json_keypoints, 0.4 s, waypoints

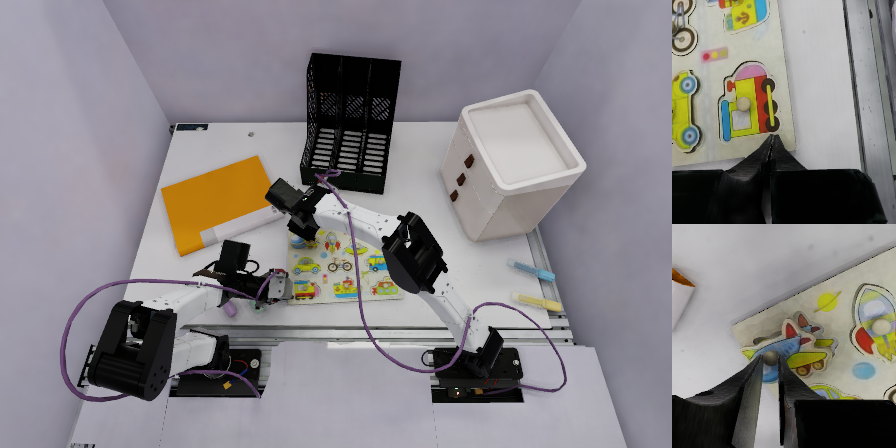R 341 115 49, 47 3 -88, -43 -86 -26, 12. L 162 142 25, 4 -85 -52, -99 4 -14, 0. Camera -169 9 957, 51 2 -86, 0 -100 -2
{"right": {"points": [284.2, 111.6, 154.3, 347.9, 128.5, 52.8, 334.1, 101.2, 44.5]}, "left": {"points": [157.8, 244.1, 87.8, 152.3, 142.4, 23.6, 172.1, 141.5, 26.3]}}

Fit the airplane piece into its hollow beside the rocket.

{"right": {"points": [282.4, 109.6, 148.4, 343.4, 121.4, 45.3, 334.6, 104.2, 40.1]}, "left": {"points": [155.4, 248.5, 83.4, 150.1, 150.3, 13.9, 170.0, 149.7, 16.1]}}
